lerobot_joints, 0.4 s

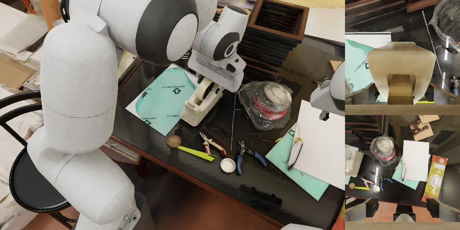R joints 0 -39 -1 -158 1 120 45, 333 -258 318, 1 2 -100, -1 -100 -2, 78. L joints -19 23 0 -122 1 127 43, 488 99 119, -27 10 -96, -29 -96 -2, 68. Camera -98 22 833, 50 19 -85, 35 -94 0
{"right_j1.pos": 0.2, "right_j2.pos": -38.5, "right_j3.pos": -0.5, "right_j4.pos": -158.1, "right_j5.pos": 1.0, "right_j6.pos": 120.3, "right_j7.pos": 45.1, "right_grip.pos": 99, "left_j1.pos": -18.7, "left_j2.pos": 22.6, "left_j3.pos": 0.3, "left_j4.pos": -121.6, "left_j5.pos": 0.6, "left_j6.pos": 127.2, "left_j7.pos": 43.2, "left_grip.pos": 87}

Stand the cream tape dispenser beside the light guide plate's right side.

{"right_j1.pos": 0.2, "right_j2.pos": -38.5, "right_j3.pos": -0.5, "right_j4.pos": -158.1, "right_j5.pos": 1.0, "right_j6.pos": 120.3, "right_j7.pos": 45.1, "right_grip.pos": 99, "left_j1.pos": -19.1, "left_j2.pos": 26.3, "left_j3.pos": -0.7, "left_j4.pos": -117.7, "left_j5.pos": -0.6, "left_j6.pos": 127.7, "left_j7.pos": 43.0, "left_grip.pos": 35}
